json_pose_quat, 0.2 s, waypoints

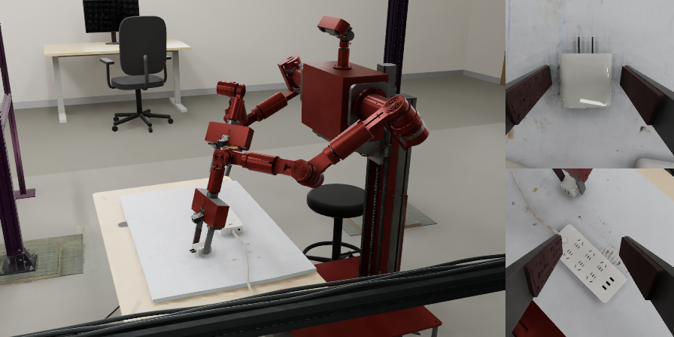R 433 -63 200, 39 36 -85, 68 -73 0, 56. L 559 133 25, 25 4 -97, 18 -98 1, 68. Camera 938 1679 870, -32 -88 -34, -94 34 0
{"right": {"position": [0.433, -0.063, 0.200], "rotation": [0.100, -0.893, -0.354, -0.259], "gripper": 0.056}, "left": {"position": [0.559, 0.133, 0.025], "rotation": [0.007, -0.988, -0.089, -0.129], "gripper": 0.068}}

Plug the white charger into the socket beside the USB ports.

{"right": {"position": [0.434, -0.063, 0.200], "gripper": 0.055}, "left": {"position": [0.559, 0.133, 0.018], "rotation": [0.008, -0.988, -0.089, -0.127], "gripper": 0.058}}
